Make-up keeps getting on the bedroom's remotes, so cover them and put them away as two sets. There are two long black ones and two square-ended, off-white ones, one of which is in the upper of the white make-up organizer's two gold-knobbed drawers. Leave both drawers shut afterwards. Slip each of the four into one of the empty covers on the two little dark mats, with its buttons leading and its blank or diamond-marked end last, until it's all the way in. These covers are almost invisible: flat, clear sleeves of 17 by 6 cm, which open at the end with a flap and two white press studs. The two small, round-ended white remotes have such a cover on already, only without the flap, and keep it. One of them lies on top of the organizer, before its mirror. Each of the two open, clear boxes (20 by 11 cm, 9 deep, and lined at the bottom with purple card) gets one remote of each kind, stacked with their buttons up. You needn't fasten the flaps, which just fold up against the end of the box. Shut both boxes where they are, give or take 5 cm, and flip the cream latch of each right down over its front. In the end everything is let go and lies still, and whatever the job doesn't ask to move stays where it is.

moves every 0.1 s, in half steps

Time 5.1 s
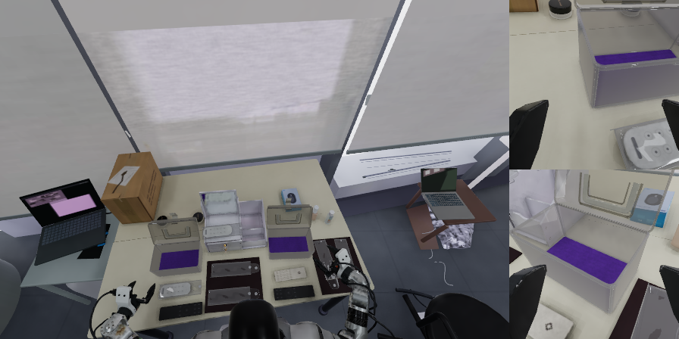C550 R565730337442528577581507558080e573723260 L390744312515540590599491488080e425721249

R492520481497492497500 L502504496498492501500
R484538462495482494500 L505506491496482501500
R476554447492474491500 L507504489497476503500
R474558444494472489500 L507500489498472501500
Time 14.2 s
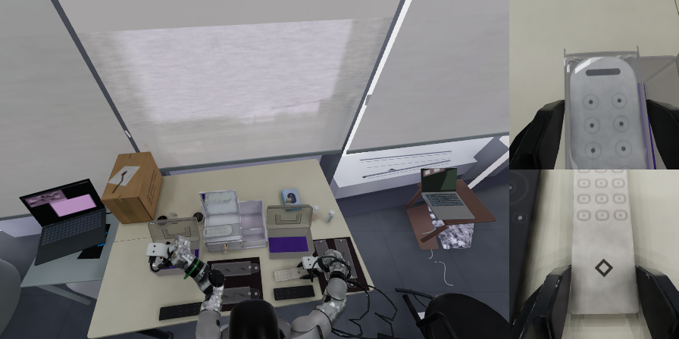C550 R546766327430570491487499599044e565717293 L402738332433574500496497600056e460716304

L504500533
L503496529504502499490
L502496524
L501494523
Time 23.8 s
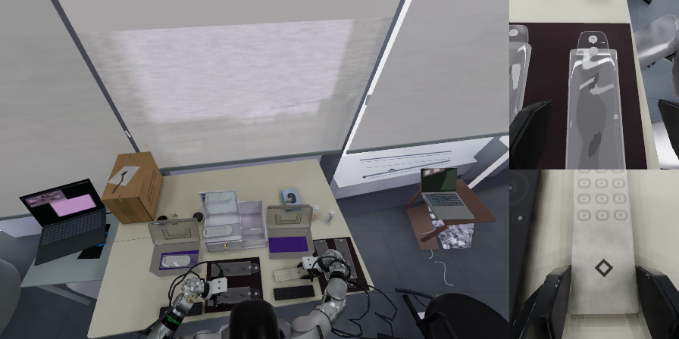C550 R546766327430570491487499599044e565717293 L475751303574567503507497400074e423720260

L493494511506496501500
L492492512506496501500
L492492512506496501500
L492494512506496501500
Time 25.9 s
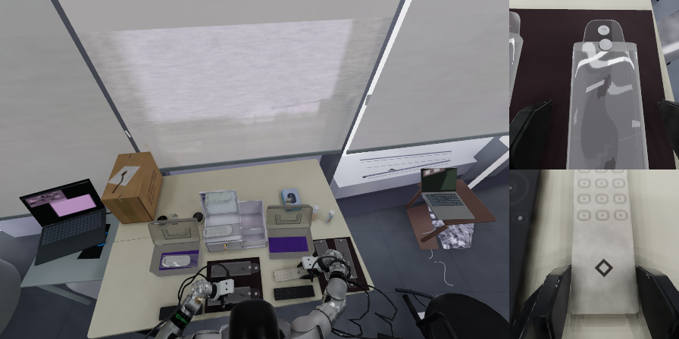C550 R546766327430570491487499599044e565717293 L480762305573568507509500400074e427726262

L504516499
L504518499
L503516497
L503510497499500498491
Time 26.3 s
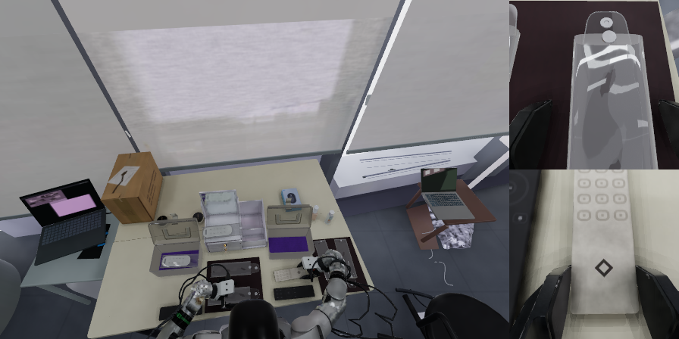C550 R546766327430570491487499599044e565717293 L480765306573568507509500400073e427727262

L505504496499500498491
L505500496499502498495
L505500496
L505500496
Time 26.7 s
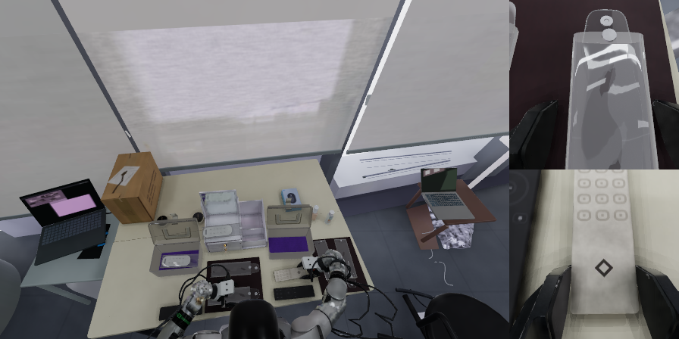C550 R546766327430570491487499599044e565717293 L480765305573568507509500400066e428728261

hold
L502498499500500500472
L501498502500500500472
L501498502500500500484
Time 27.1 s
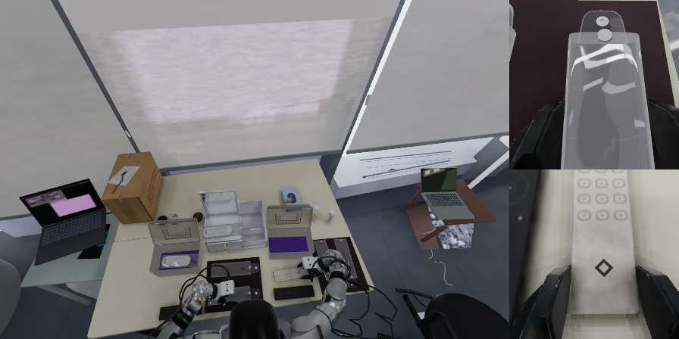C550 R546766327430570491487499599044e565717292 L480765305573568507509500400056e428728261

L500500500500500500484
L500500500500500500484
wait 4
R499478490 L493488501
R499454483 L484476503500504500490
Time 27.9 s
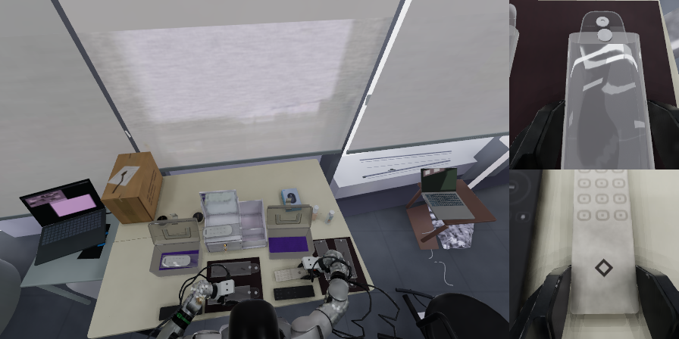C550 R548765325431571491488501599044e568715290 L480764306573568507509500400055e427727262

R479440468500502500490 L467472507499508498490
R453434472504508502490 L454476510500510497490
R449446473504508502490 L455484511500508497490
R436466473504508502490 L453490513503508497490
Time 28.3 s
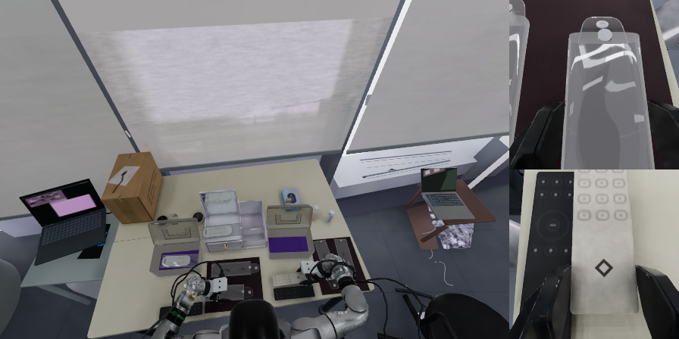C550 R542757319432573493491502600044e576704281 L473761306574567502503499400055e425724262

R427482472506512501490 L452496511500510497490
R430488469506514498490 L449498514502510499490
R429488468506514498490 L453510513502510499490
R428490466504514499490 L458520512502508499490
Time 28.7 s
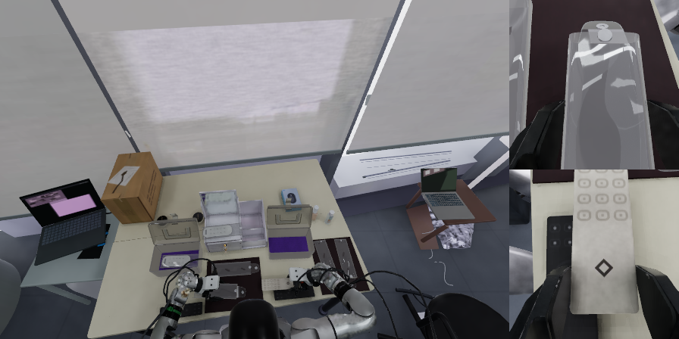C550 R531757313433574499499500600044e578699278 L465762308575566497497499400055e425724264

R433492467503512497490 L464526509502506499490e500496518
R430494469503512497490 L477518504e496488514
R429496474503512495490 L489508499
R430494478503510497490
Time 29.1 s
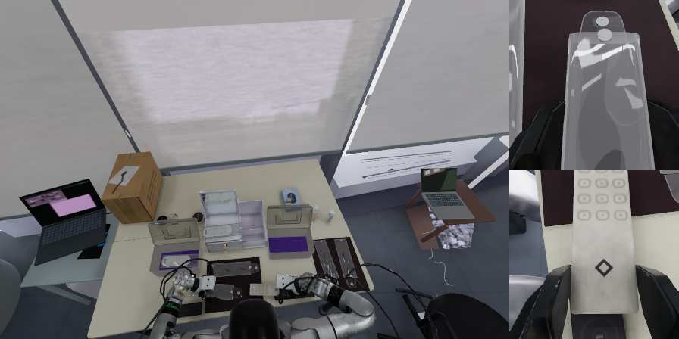C550 R518757307434575504506500600044e578699279 L462765308574567495494499400055e425723266

R440494487503506497490
R449496498 L497498503
R467494504 L497498503e492484506
R473498505 L497498503e492482506
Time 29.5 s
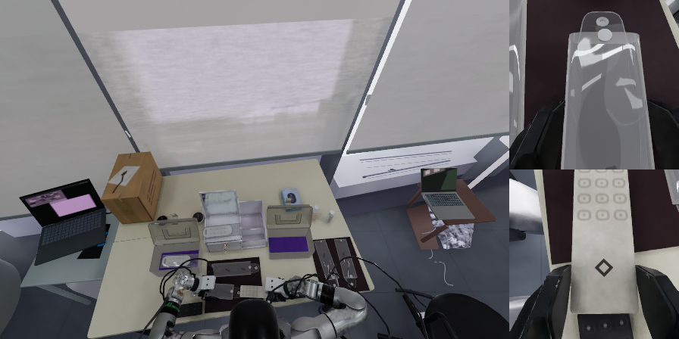C550 R510758306436576506508500600044e575705284 L462765308574567495494499400055e425722266

R475498508
R468498506
R482496507
R491502508
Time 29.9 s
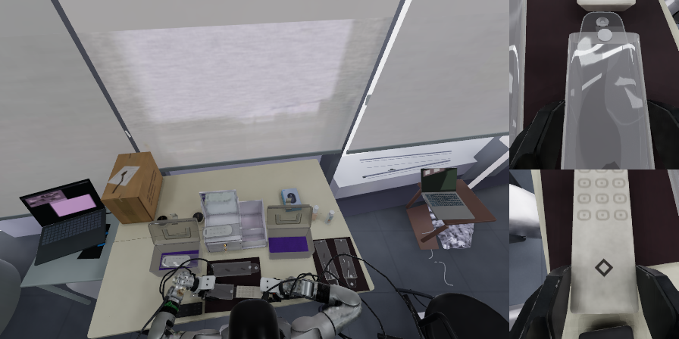C550 R506759306436576505508500600044e573708286 L462765308575566495494499400055e424721267

R495504509
R494508508
R495508509 Le495486507
R495508509 Le495486507
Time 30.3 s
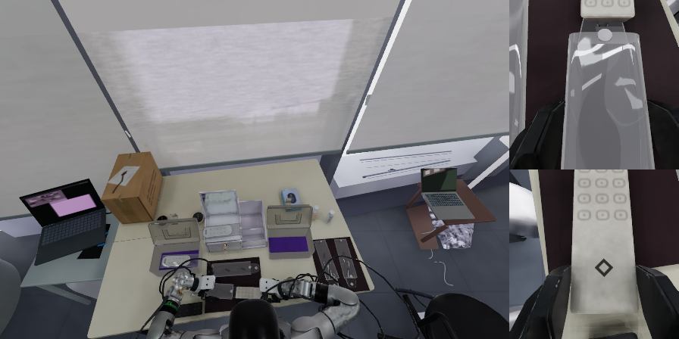C550 R505761305436577505508501600044e572710287 L461765309574567495494499400055e424720267

R495506509
R496502508
R498496507
R501494507
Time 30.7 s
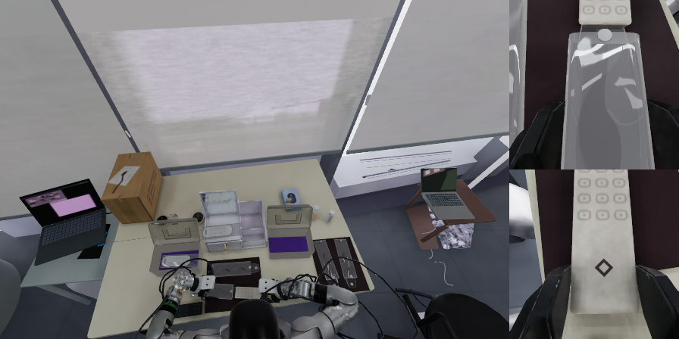C550 R505762306436576505508500600044e572711287 L462765308575566495494499400055e424719268

R501494507
R501494507
R501494507
R501494507
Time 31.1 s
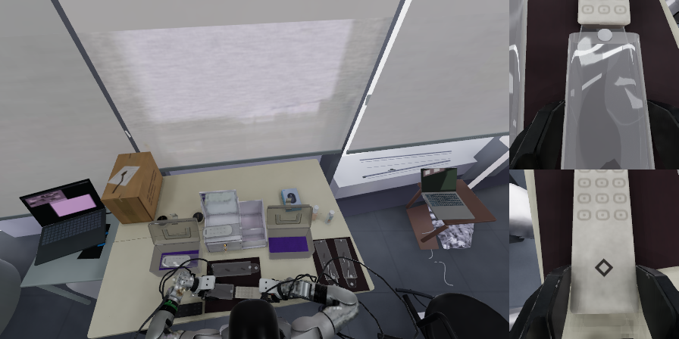C550 R505762306436576506508499600044e572710287 L462765308575566495494499400055e424719268

R499494506
R497496503
R497496500
hold
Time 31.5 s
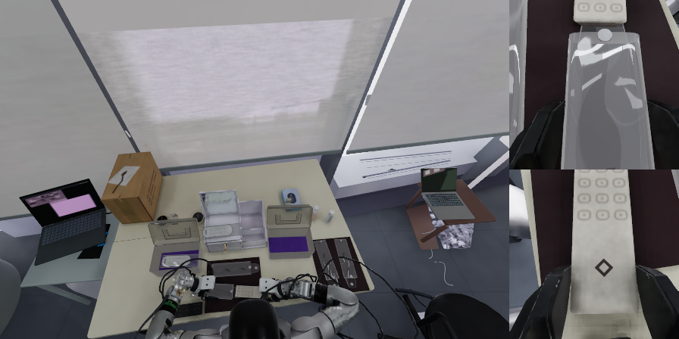C550 R505762307436576507508498600044e572710287 L462765308575566495494499400055e424719268

hold
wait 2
R500506500498500501490
R499510498
R492512499498498501490
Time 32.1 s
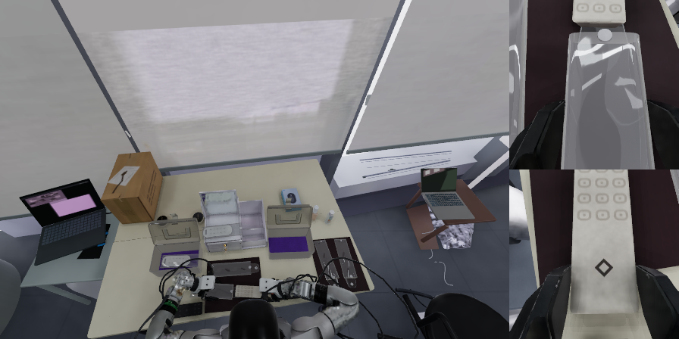C550 R505762307435576507508498600044e572711287 L462765309575566495494499400055e424719268

R485512497
R479508499
R478506502
R473504502500500500490
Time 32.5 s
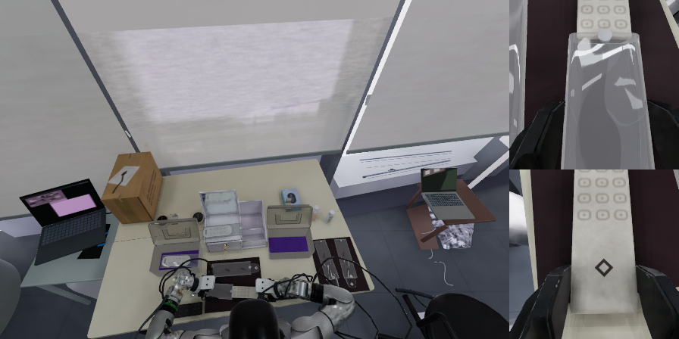C550 R500763307434575506507498600044e569714289 L462765308575566495494499400055e424719268

R470504502
R460506502498500504490
R450508503498500507490
R446508504499502506490
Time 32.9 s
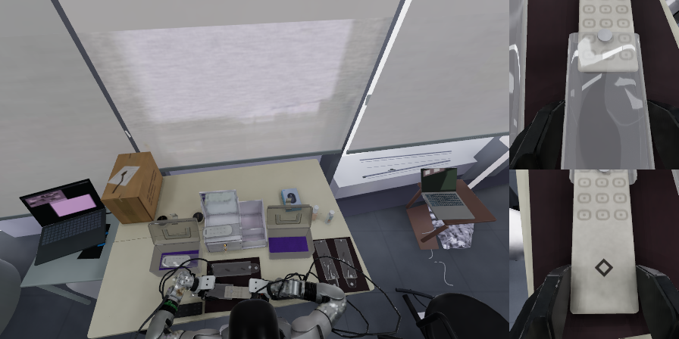C550 R492764307431572505507499600044e565718292 L462765309575566495494499400055e424719268

R451506504500502503490
R460504505
R476504502
R480502501500500500490
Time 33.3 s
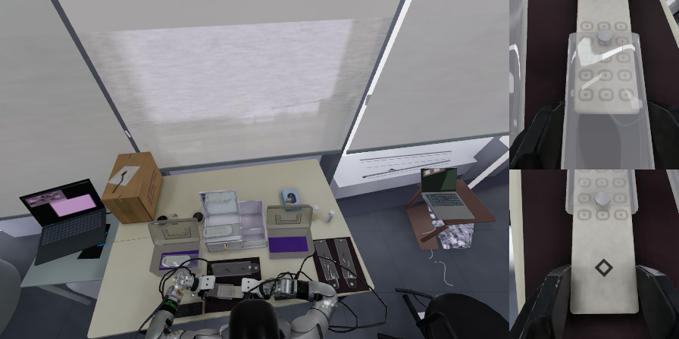C550 R486764307430572506508499600044e559722295 L462765309575566495494499400055e424719268

R482502500
R479500499
R480500501
R480500501
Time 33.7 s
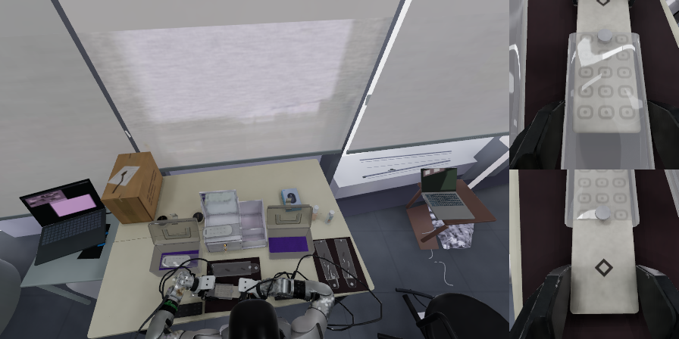C550 R483764308430571507508498600044e556723296 L462765309575566495494499400055e424719268

R482502500
R482502500
R487502500
R494500499498498501517
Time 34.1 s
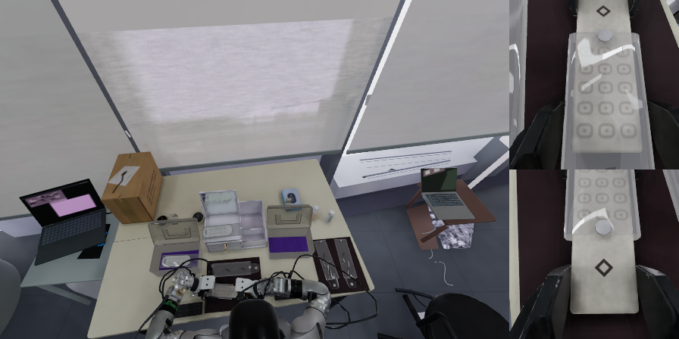C550 R480765308430571507508498600045e554724297 L462765309575566495494499400055e424719268

R497500500500498500517
R497500500500498500513
hold
hold
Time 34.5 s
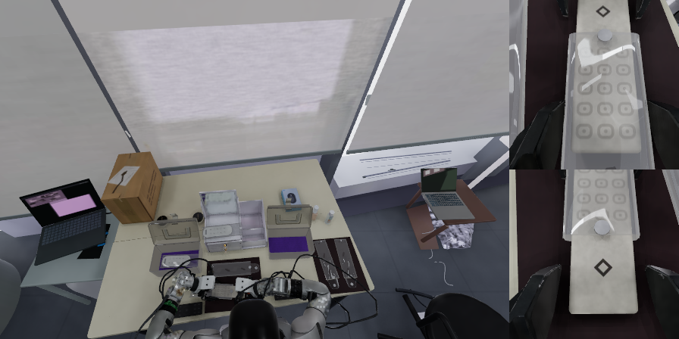C550 R480765308430571506508499600059e554724297 L462765309575566495494499400055e424719268

hold
hold
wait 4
R522480498 L496472501500498497490
R541460497 L491444502499496496490
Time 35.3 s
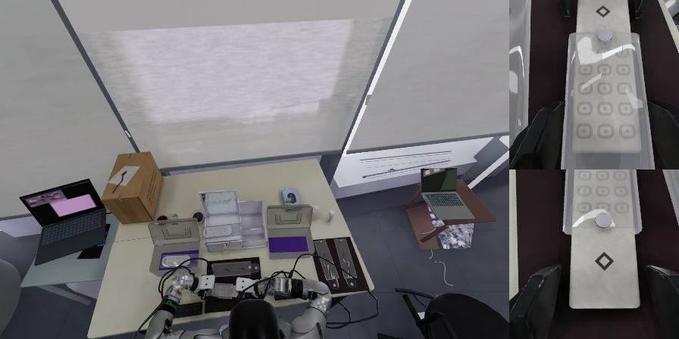C550 R483764308431572507508498600059e556722296 L461763309575566496495500400055e423717267

R571434504500512500500 L488416507500482487490
R586422509497520500500 L489404512499472480490
R585432518497530500495 L493414516501466476490
R572448521494532499495 L497426521505466475490
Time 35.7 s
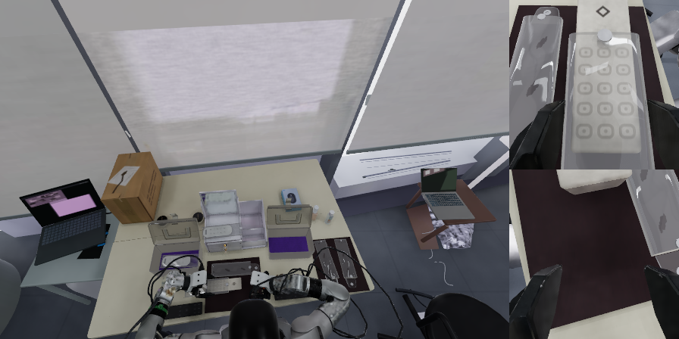C550 R498753311434573515521498598057e568713292 L459749310581558507510498401055e420708263

R548464517496528501500 L498448517505474481490
R553470526497532500500 L497450518507472481490
R558472532497538500500 L497450521511468478490
R545480525497530500500 L497462515507476484490
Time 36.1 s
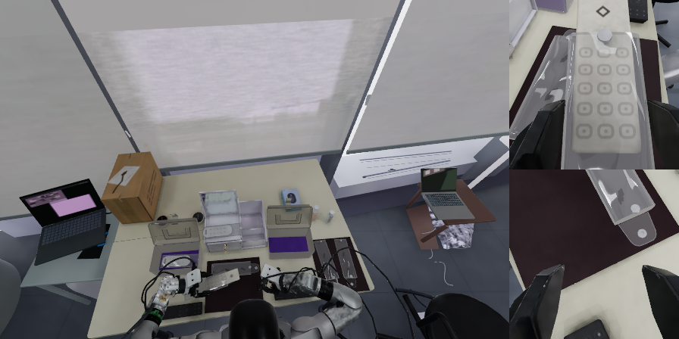C550 R508748316439575527539499592055e574706286 L458742311584549522528497404055e419703258

R539478525500530503493 L499458521512476483490
R548478530500536503493 L498458523512472480490
R564476540501546502493e521474462 L497458521513464479490
R559474542503548503500e516478466 L496450527519462476490
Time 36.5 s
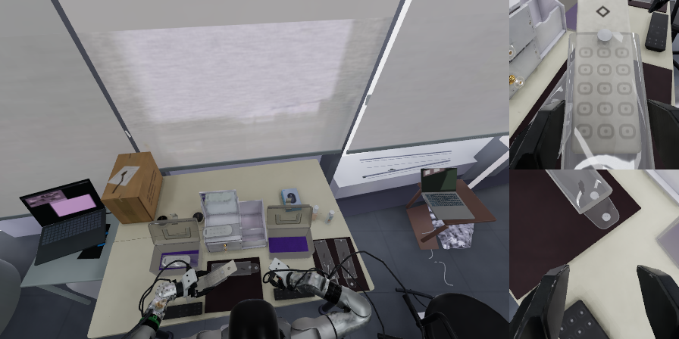C550 R516745320446575539558500582047e577701281 L457738313583538540545495411055e419699254

R558474545505550503495 L496448527522464479490
R561472545507550502500 L493448529523462478490
R564476546507550502495 L492458525520462481490
R565476547507548502500 L491464520517462483490
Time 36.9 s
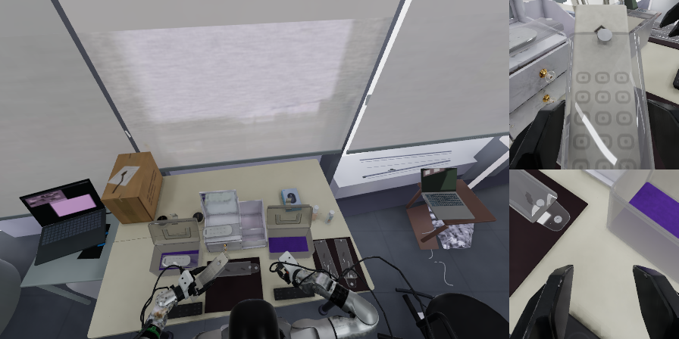C550 R526741327458573554578498563041e579697276 L456730317575522562564498423055e420701248

R571478551504550502495 L490470516517462486490
R576480551503550500500 L489472515515460487490
R553486536503534500500 L492484509511474494490
R557490534500532500500 L494486508509476495490
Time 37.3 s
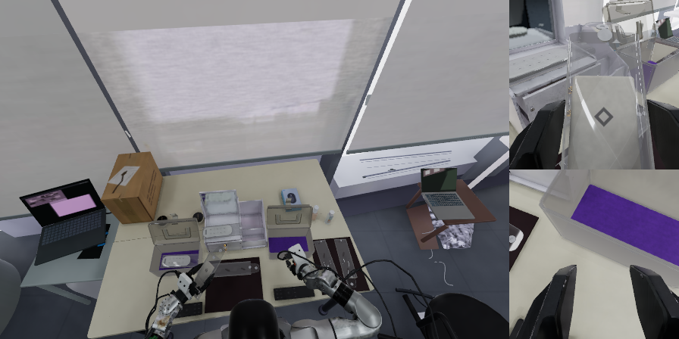C550 R536738334472572564590498543037e579694275 L455726320562511578579498438055e421703242

R568490537499536498500 L489488509510474497490
R568490537499534498500 L491490505509476495490
R569492539497532500500e501510504 L493496504506476498490
R576494541494532499500e499516508 L491496505506474498490
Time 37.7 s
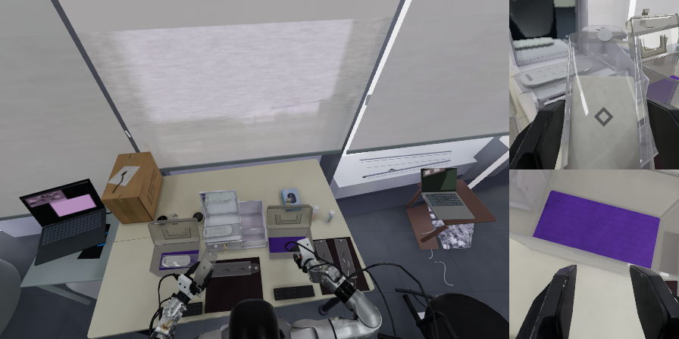C550 R545738339483573566596499527037e579695275 L453723322549504587587498451055e422706240

R582492546494534499500 L491494505507472496490
R582496549493532498500 L489496506506472498490
R578506553493530501500 L489496506507474499490
R579516554492530499500 L489498506506474501490
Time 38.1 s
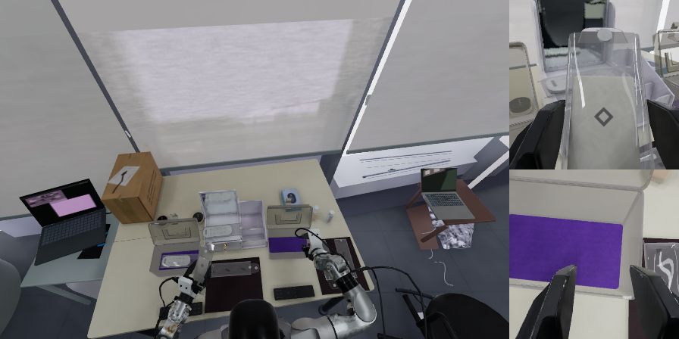C550 R556737349492575566599501511037e578698280 L450721324533498595594498467055e423709239

R562514534493524498500 L493504501503482500490
R541508512496514495500e493522514 L491504502503476500490
R524500501499506496500e497520503 L484502506503468500490
R515492503 L481500508503460500490
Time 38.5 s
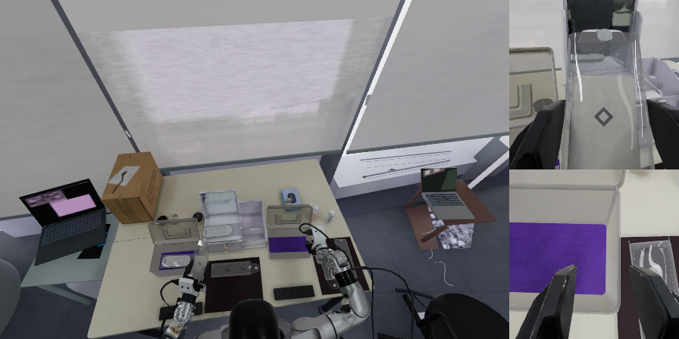C550 R561739351496577564600501505037e576702283 L447720326515495599599498484055e425713239

R519488505502506496500 L478504508501458502490
R514494501 L477508506501456502490
R508496501 L474512506500456503490
R503496500e497518503 L473514505497456503490
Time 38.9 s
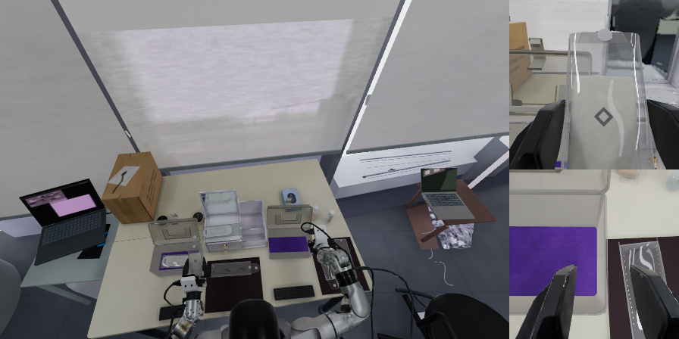C550 R562739351498577564600500503037e576702283 L442720328488492599599497512055e426720243

Re495522504 L471516506494456502490
L470516504493456501490e506532542
R507498499 L470518504491456502490e507530546
L469518503490456501490
